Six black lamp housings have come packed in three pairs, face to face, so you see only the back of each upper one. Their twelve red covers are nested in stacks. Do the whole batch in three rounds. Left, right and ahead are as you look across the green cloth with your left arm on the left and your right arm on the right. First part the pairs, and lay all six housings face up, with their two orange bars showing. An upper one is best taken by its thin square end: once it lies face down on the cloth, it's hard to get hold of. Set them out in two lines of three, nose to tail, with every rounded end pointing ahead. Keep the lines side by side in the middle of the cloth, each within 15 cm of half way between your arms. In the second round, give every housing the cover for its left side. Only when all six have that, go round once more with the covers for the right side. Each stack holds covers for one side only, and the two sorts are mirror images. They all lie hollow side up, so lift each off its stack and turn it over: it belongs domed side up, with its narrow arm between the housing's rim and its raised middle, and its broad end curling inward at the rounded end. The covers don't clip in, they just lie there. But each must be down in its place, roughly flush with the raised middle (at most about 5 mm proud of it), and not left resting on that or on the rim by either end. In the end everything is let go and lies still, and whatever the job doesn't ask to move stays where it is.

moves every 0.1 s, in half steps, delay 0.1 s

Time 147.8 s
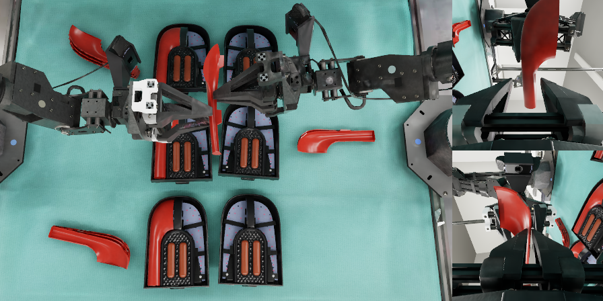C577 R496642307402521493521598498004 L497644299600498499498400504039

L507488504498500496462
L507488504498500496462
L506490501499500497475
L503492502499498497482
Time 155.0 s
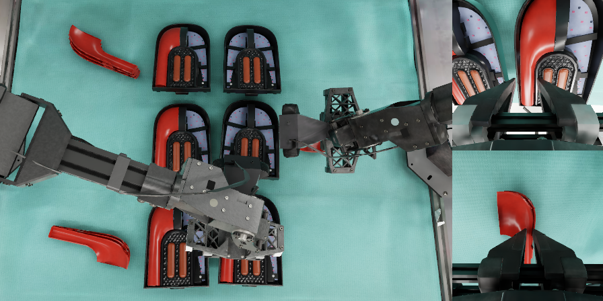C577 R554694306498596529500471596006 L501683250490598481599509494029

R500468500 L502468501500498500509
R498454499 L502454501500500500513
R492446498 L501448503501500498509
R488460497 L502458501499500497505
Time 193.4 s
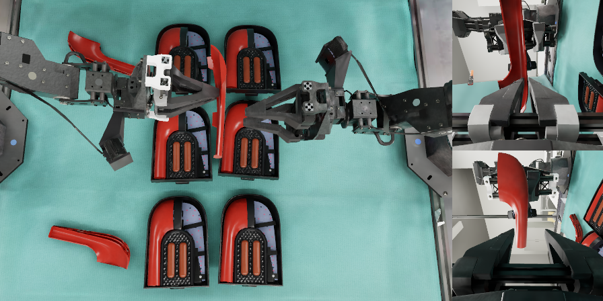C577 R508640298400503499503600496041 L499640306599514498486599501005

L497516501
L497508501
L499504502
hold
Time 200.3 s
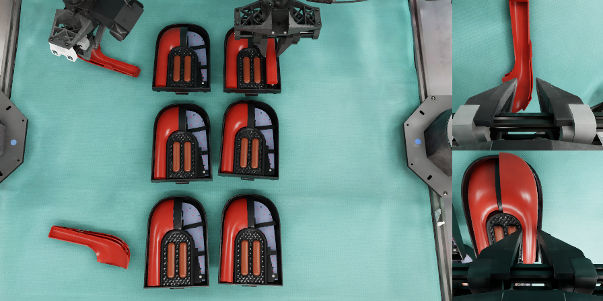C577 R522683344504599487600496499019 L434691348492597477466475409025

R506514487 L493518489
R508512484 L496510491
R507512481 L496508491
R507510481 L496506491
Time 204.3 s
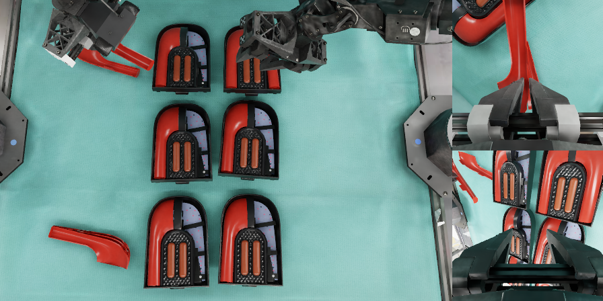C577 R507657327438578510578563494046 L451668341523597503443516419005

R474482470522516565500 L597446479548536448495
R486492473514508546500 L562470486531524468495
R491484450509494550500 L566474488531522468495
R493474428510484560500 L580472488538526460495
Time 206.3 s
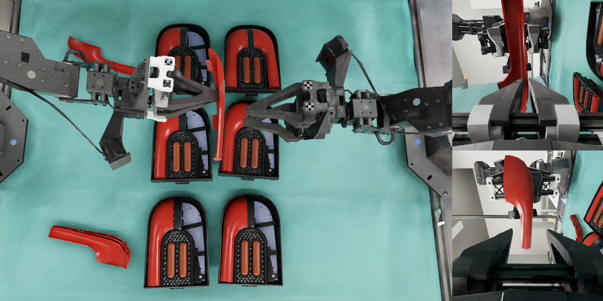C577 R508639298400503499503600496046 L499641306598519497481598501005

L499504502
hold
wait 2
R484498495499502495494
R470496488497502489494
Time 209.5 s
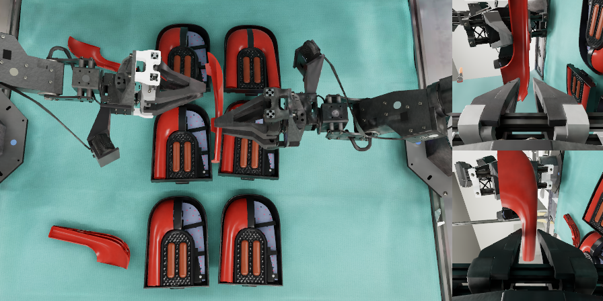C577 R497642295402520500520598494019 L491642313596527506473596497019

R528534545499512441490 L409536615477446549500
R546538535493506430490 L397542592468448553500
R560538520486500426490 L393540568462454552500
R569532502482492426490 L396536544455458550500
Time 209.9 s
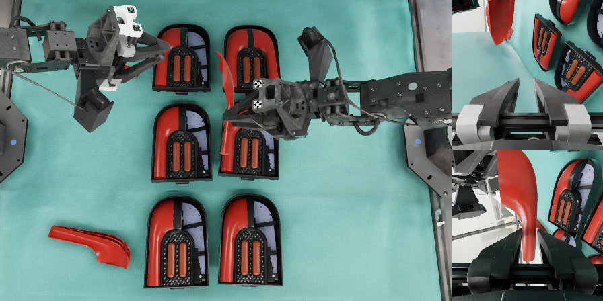C577 R502649300414551503551586492019 L477649330580554525452584474019

R575530485479486426490 L396536528450462547500
R573528476475484429490 L405540514448466548506
R571528475476482427490 L412540510446468547506
R553546486480486425490 L424546513446468549510
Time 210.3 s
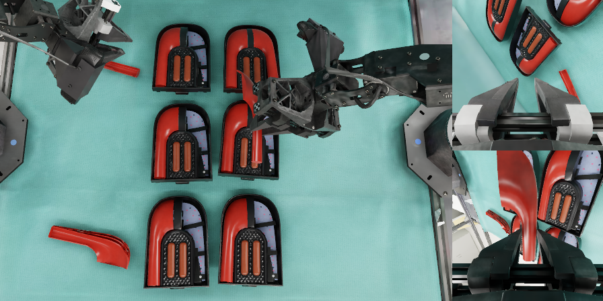C577 R513656297445583488584554491019 L459656335554581521441554440023

R540564496484490422490 L431552517448468550507
R531580507488494427490 L437564530450464551511
R528588512491498431490 L443572540452462552508
R518570513494502456490 L442582549455460555513
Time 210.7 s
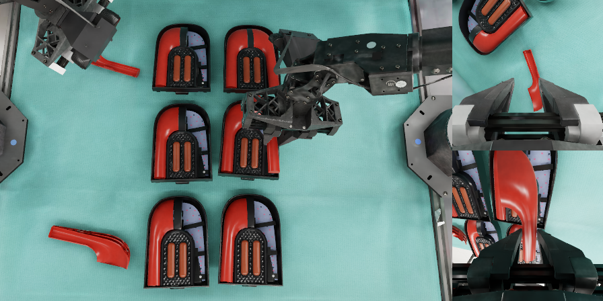C577 R520669295487596477599512496019 L447666340525597501445515418035

R511548509497504477490 L440588552457462556509
R505522508498504492490 L446574542465470546509
R503508507500504496490 L454558533472476534505
R501500505 L473530517484488518500
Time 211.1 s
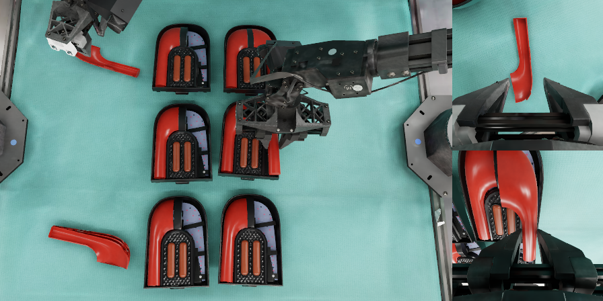C577 R522678296501597476600498496019 L438681348498598481466481408048

R501496505 L485512505492496509500
R504498505 L494502499
R504498505 L495500497
R502498504 L495498497
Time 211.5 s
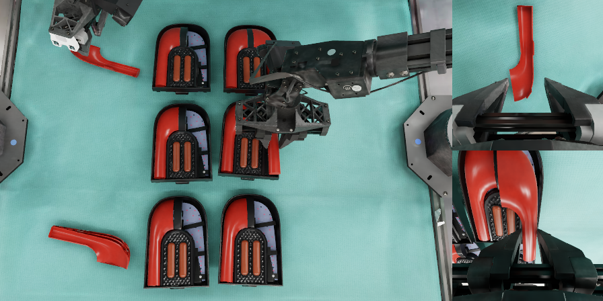C577 R522678296501597476600498497019 L436683350493597476471475408049

R502498504 L497500498
hold
hold
hold
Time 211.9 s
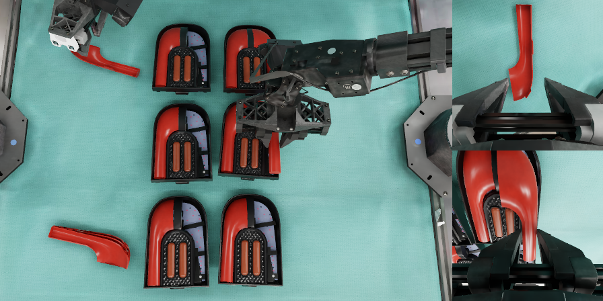C577 R522678296502597476600497495019 L436683350492597476471474408049

hold
R498510503507502500490 L495512492500498500489
R496522502514504497490 L491526488500498500489
R497534501515504495490 L487546478499498502479
R499542495514500497490 L483560471499498502485
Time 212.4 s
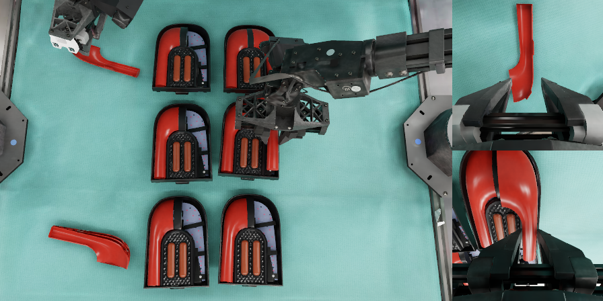C577 R521680298502598481599496491019 L435686349493597476471475408034

R500532493508498498490 L486556473497498501492
R505524491 L490546478
R510518492 L493528481
R511514490 L495516485
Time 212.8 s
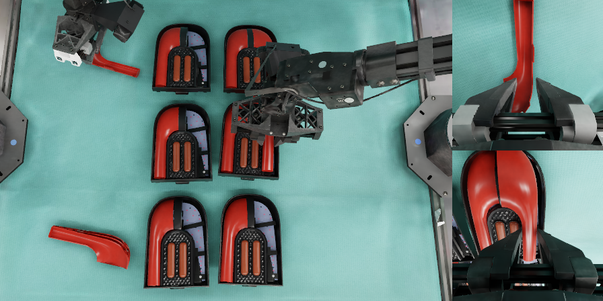C577 R520683299501599485599498490019 L434693347493597476473475407026

R513514487 L494510487
R512512484 L496508488
R511512481 L496506488
R512512484 L496504488
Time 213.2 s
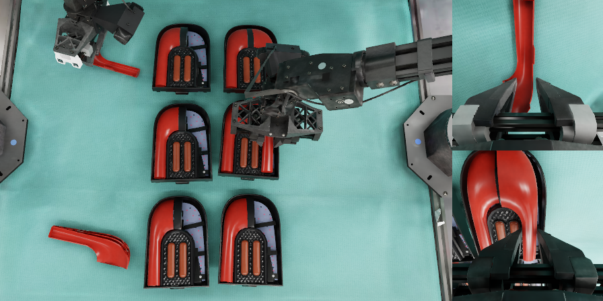C577 R520683298501599485599498490019 L434694347493597476473475407026

R512512488 L496504488
R511512490 L497504489
R512512491500498496514 L500502493499502502474
R512512491500498496512 L499500497500500500474
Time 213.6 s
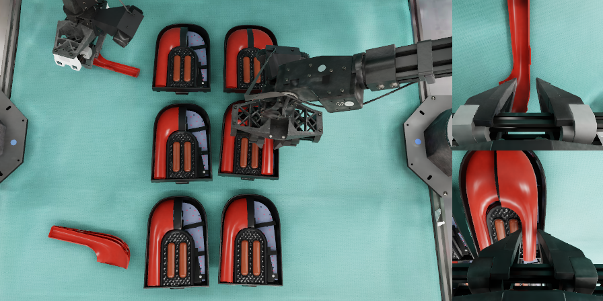C577 R520683297501599485599497490020 L433695346493597475473474407020

R510510492499498497510 L498500499500500500487
R505506496 L500500500500500500495
R504504498 L500500500500500500495
L500500500500500500495
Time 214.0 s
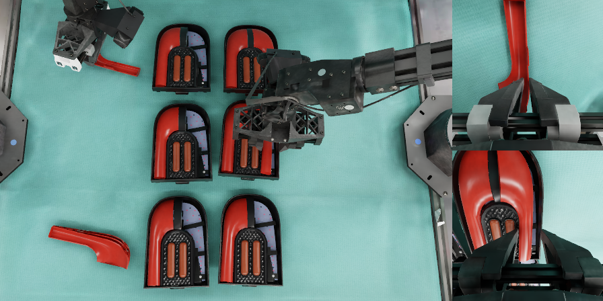C577 R521684296502599485599496491030 L433695345493597475472474407006

R503486499500500500508 L500484500
R501470498500500500508 L498468499
R501458498500500500513 L500454500
R496446500501498503509 L502448504
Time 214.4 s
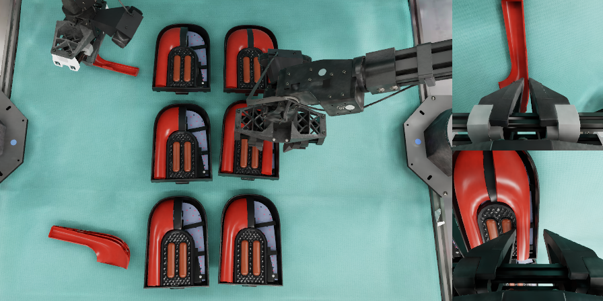C577 R522684296505599485599494491039 L433693345492596474472473408005

R487454502501500505505 L504460509
R487468502500500507500 L507474511
R486476501500500507500 L509484512
R487480502500500507500 L509486512
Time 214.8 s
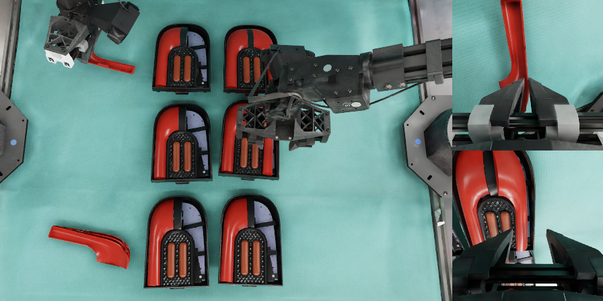C577 R523680296506599485599493491046 L432689344491596473472472408004

R487480502500500507500 L509486512505498499496
R487480502500500507500 L506490509
R488484500 L504494505
R493490500 L503498502
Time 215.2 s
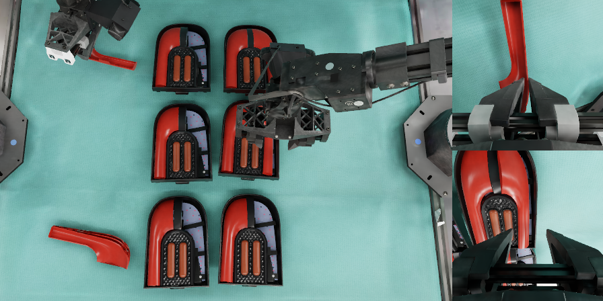C577 R522678296504599485599495491046 L433687345492596475473474408004

R496496500
hold
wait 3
R497502489500500500496
R495504478500502500500
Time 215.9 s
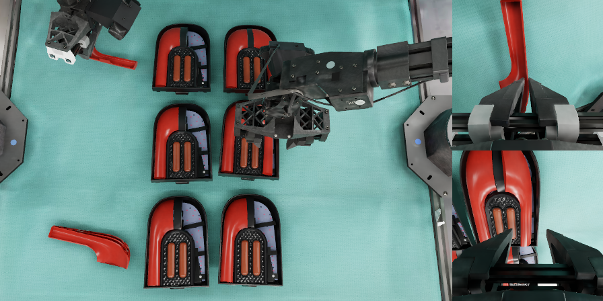C577 R521677296503599485600496491045 L433687345492597475472474407004

R493508465498502499489
R493512461499502497491
R496514465499504497495
R497514477
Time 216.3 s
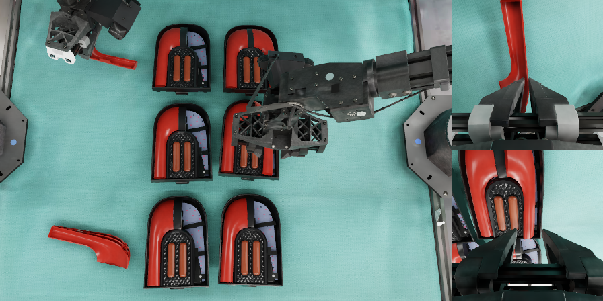C577 R520677291502599484599497490034 L433687345492597475472474407004

R498520485
R499524490
R499526490
R501528491
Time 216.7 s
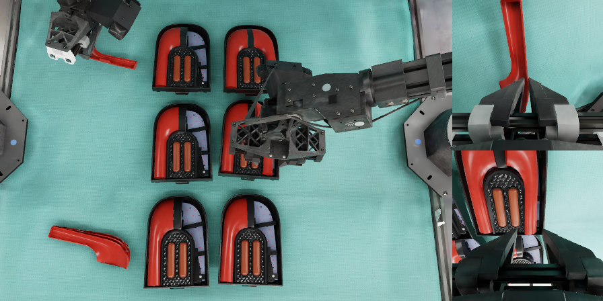C577 R519678288501599484599497489034 L433687345492597475472474407004

R503522495
R505524496
R508528498
R508526498
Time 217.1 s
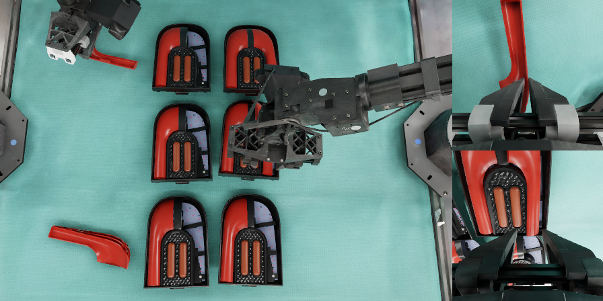C577 R518680287500599484599498489034 L433687345492597475472474407004

R510522499
R513522501501500494500
R514520499501500494500
R513520501501500494500
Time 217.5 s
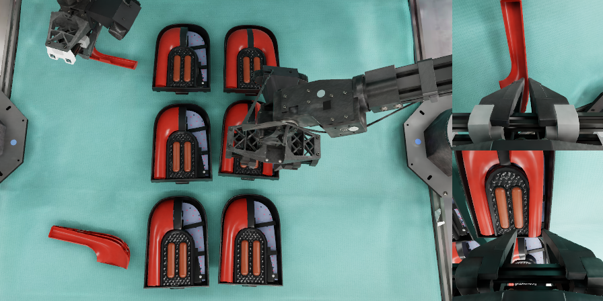C577 R518681287500599484599498489034 L433687345492597475472474407004

R512516500
R506510501
R504504500
hold
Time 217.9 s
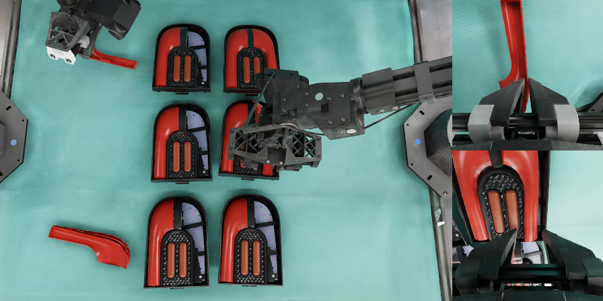C577 R519683287502599485599496489034 L433687345492597475472474407004

hold
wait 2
R502502501498500499466
R502502501498500499466
R500500500500500500480
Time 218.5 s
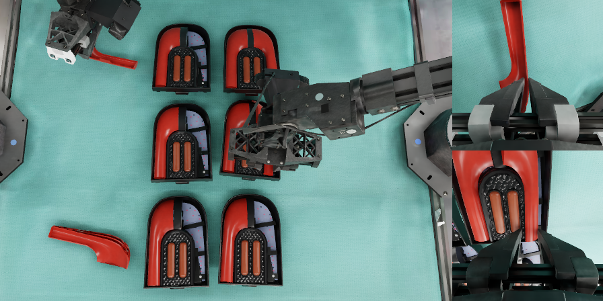C577 R519683287502599485599496489018 L433687345492597475472474407004

R499500502500500500486
R499500502500500500486
R499500502500500500486
R499496502
R499492502
R499488502
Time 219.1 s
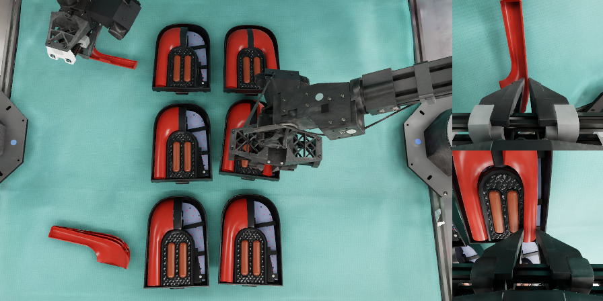C577 R519683287503599485599495489015 L433687345492597475472474407004

R497482501
R495482501
R493484500
R490484501
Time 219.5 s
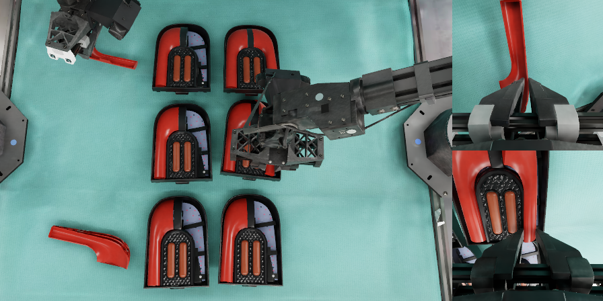C577 R520683287505599485599494489015 L433687345492597475472474407004

R490484501
R490484501
R490484501
R490484501
R491486499
R495490501
